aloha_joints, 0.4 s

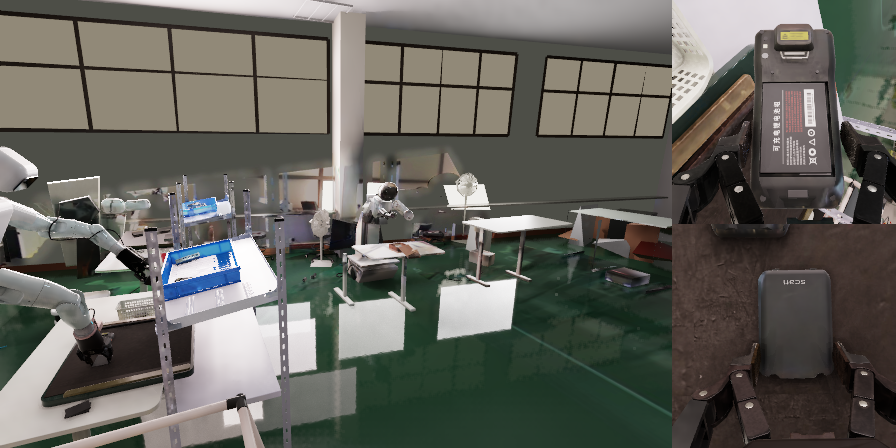R joints 76 -71 -81 37 -74 -53 -1, 369 -54 40, -2 47 -88, 100 4 0, 59. L joints -54 30 32 -50 62 46 -106, 537 404 223, 69 -31 -65, 57 -31 76, 70. Camera 898 -1632 938, 32 92 -21, 95 -33 0
[-0.937, 0.522, 0.560, -0.873, 1.078, 0.798, -1.851, 0.72, 1.318, -1.231, -1.422, 0.648, -1.291, -0.922, -0.020, 0.60]

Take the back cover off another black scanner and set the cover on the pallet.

[-0.546, 0.490, 0.726, -1.343, 0.867, -0.120, -2.348, 0.46, 1.319, -1.231, -1.424, 0.655, -1.293, -0.921, -0.012, 0.75]
